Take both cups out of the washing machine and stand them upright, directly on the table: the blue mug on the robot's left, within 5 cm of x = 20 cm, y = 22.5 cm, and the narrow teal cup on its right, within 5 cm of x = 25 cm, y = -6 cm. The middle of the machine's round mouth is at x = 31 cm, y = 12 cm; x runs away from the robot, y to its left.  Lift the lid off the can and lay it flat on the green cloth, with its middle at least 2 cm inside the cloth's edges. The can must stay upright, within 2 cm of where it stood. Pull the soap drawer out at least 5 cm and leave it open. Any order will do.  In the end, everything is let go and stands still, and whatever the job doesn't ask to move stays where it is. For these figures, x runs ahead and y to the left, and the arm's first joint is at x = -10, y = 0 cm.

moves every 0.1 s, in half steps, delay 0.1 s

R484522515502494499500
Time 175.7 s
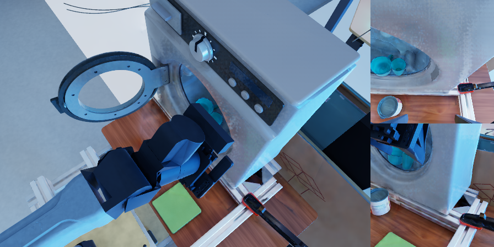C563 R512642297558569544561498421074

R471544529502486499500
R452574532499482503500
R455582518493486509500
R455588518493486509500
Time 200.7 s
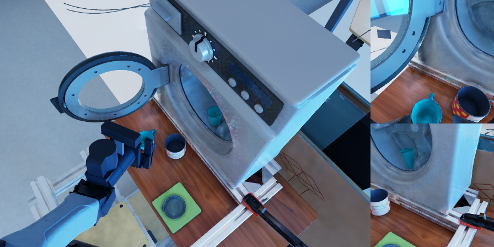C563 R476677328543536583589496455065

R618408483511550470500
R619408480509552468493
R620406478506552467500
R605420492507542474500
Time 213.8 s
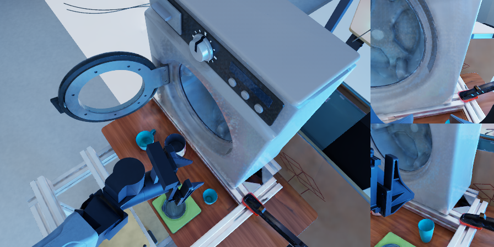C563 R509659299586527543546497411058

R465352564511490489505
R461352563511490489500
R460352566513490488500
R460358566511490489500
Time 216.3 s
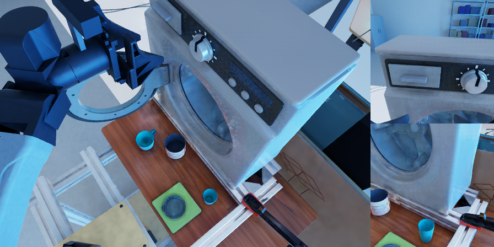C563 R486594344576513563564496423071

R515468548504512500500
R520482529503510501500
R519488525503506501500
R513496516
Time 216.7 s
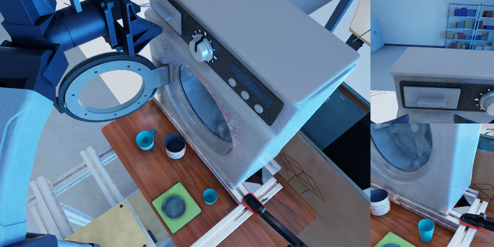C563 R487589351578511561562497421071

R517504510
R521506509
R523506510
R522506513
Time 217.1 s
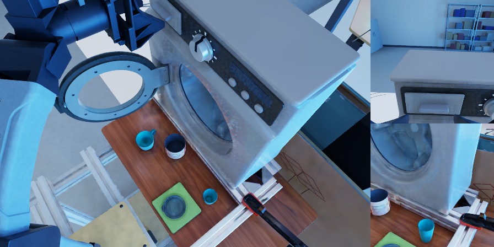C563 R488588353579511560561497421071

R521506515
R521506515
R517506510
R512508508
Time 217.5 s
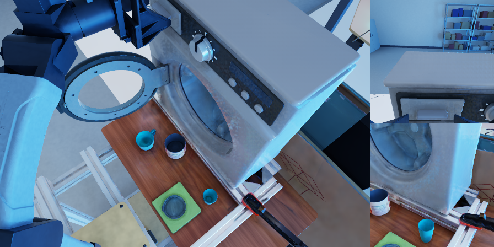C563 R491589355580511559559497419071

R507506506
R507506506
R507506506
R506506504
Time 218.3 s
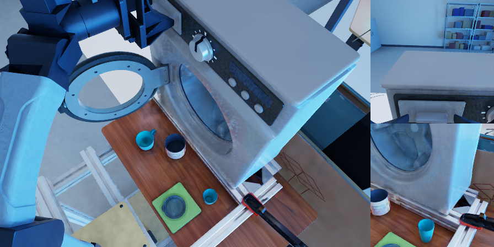C563 R492589355579512560560497420071

hold
hold
R499500498500500500492
R499500498500500500492
R499500498500500500483
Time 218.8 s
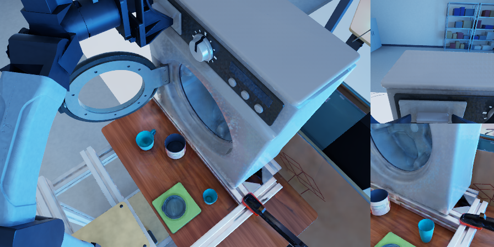C563 R492589356579512560560497420062

R499500498500500500483
R500500500500500500483
R498500501501500502483
R500500500501500502492
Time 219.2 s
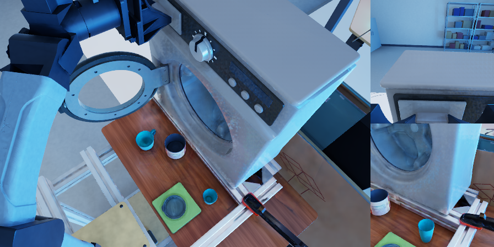C563 R492589355580512559560497420048

R500500500500500500492
R484500487500500500492
R466498475
R458500465
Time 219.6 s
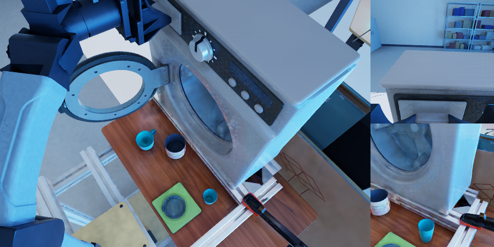C563 R492589355579512560560497420047

R452500461
R455500464
R467500472
R471498475
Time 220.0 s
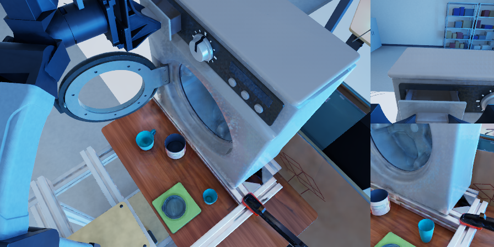C563 R487589352579512560560497420047

R473498476
R471498475
R471498475
R471498475
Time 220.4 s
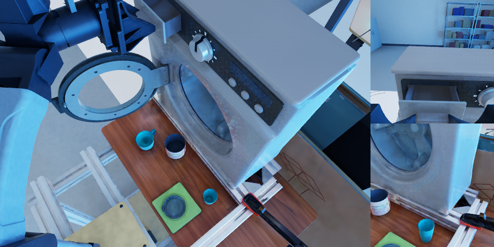C563 R485589350579512559560497420047

R471498475
R476498477
R480498482
R485498484
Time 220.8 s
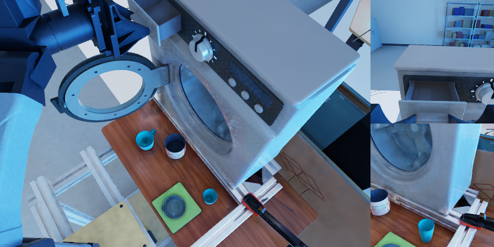C563 R482589348579512559560497420047

R486498486
R486498486
R486498486
R489498489
R495498493
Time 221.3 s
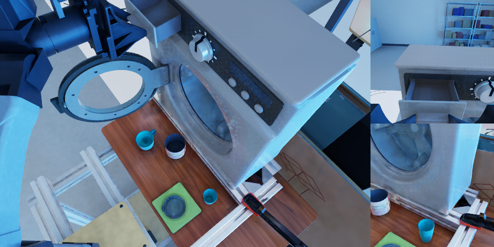C563 R481589347579512559560497420047

R499498496
hold
hold
R501498497502500499520
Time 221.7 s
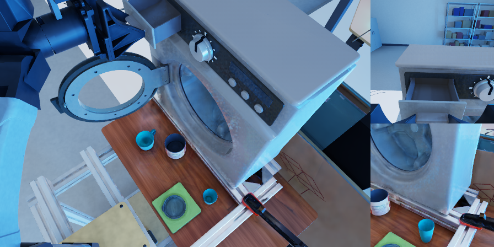C563 R480589347579512559560497420047

R501498497502500499520
R502498499500500500514
R505504502
R506506504
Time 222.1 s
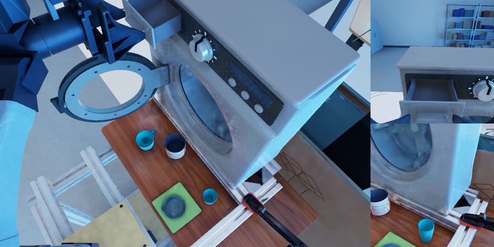C563 R480588346579511560561498421066

R506506504
R504506505
R488504496
R478502489
R474498483
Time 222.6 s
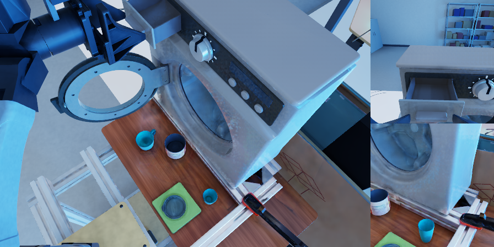C563 R479589346579512560561497421066

R476494477
R481492475
R485490474505504502500
R486494476505504502500
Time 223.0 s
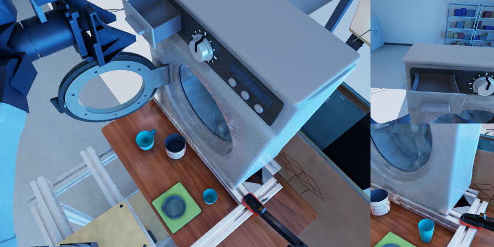C563 R475589344579512561561495421066

R487496479
R487498479
R488498481
R494500485
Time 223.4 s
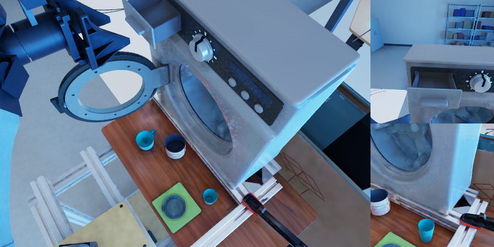C563 R473588342579511560561496421066

R497500488
R501500491
R499500492
R499500492
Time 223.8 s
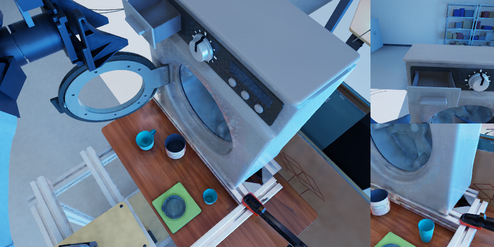C563 R472588342579511560561497421066

R499500492
R499500492
R499498496
R499500498
hold
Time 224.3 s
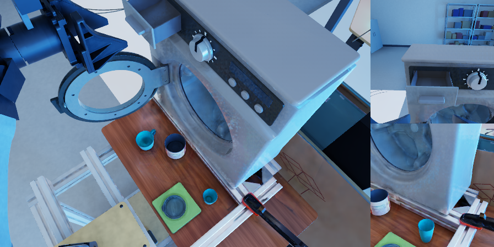C563 R472588341580511560560498420066

hold
hold
hold
hold
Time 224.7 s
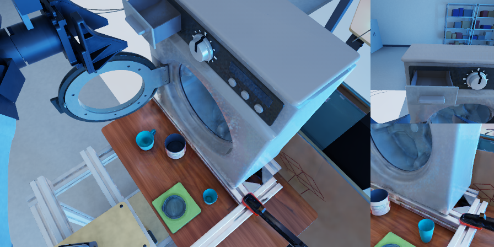C563 R472588341580511560560498420066

hold
hold
hold
hold
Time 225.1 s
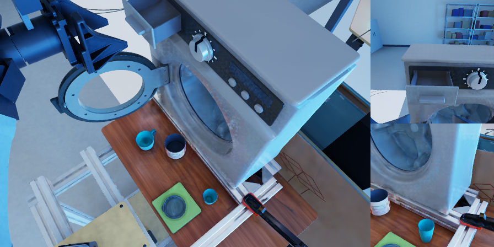C563 R472588341580511560560498420066

hold
hold
hold
hold
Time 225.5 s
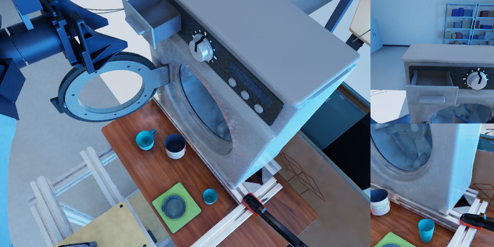C563 R472588341580511560560498420066

done
